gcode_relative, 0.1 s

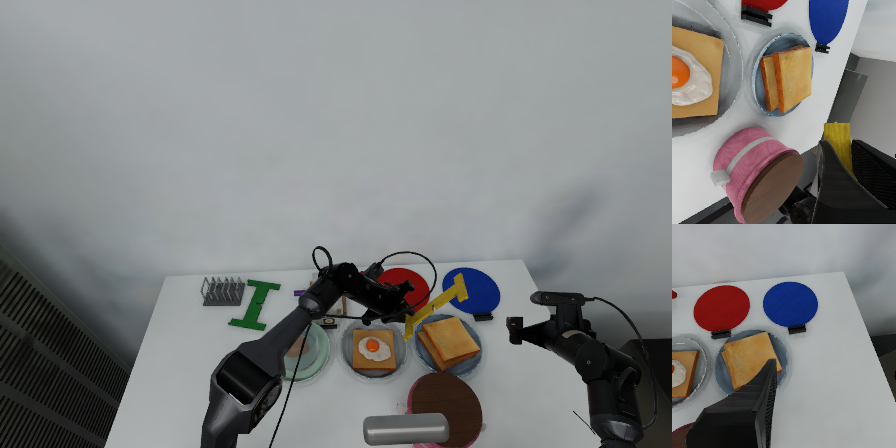R 262 -364 266, 70 -9 -70, -11 -99 1, 99. L 331 -107 216, 0 -70 -71, 17 -70 69, 19. Camera -101 59 959, 70 -2 -71, -5 -100 -2

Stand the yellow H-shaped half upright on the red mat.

T1 G91 G1 X0.0 Y0.0 Z0.0 A0.0 B0.0 C0.0 S99.8
T2 G91 G1 X6.0 Y0.6 Z-0.9 A-0.7 B2.5 C3.1 S0.0
